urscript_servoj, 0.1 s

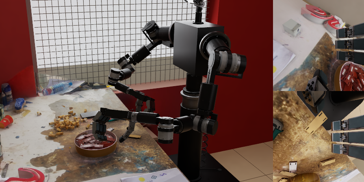R joints 138 -59 -140 -72 -57 -82 69, 274 -72 32, 41 11 -91, 3 -99 -10, 49, tips -112 -61 134, -113 -117 134, -89 -137 135, -65 -155 128. L joints -96 -69 -141 89 -83 -83 -76, 580 375 150, 25 32 -92, 96 -21 19, 58, tips -112 60 135, -120 128 137, -94 145 136, -70 163 128. Camera 938 1678 887, -32 -88 -34, -94 34 0
servoj([2.4006, -1.0296, -2.4413, -1.2527, -0.9899, -1.4234, 1.2117]) # right
rq_move(145) # right
set_thumb([-0.112, -0.061, 0.134]) # right
set_index([-0.113, -0.117, 0.134]) # right
set_middle([-0.089, -0.137, 0.135]) # right
set_ring([-0.065, -0.155, 0.128]) # right
servoj([-1.6813, -1.2084, -2.4691, 1.5531, -1.4502, -1.4478, -1.3237]) # left
rq_move(125) # left
set_thumb([-0.112, 0.060, 0.135]) # left
set_index([-0.120, 0.128, 0.137]) # left
set_middle([-0.094, 0.145, 0.136]) # left
set_ring([-0.070, 0.163, 0.128]) # left

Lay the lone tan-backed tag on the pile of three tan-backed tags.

servoj([2.4032, -1.0542, -2.4892, -1.1501, -0.9751, -1.4270, 1.1232]) # right
rq_move(148) # right
set_thumb([-0.110, -0.062, 0.133]) # right
set_middle([-0.090, -0.138, 0.135]) # right
rq_move(127) # left
set_thumb([-0.112, 0.061, 0.134]) # left
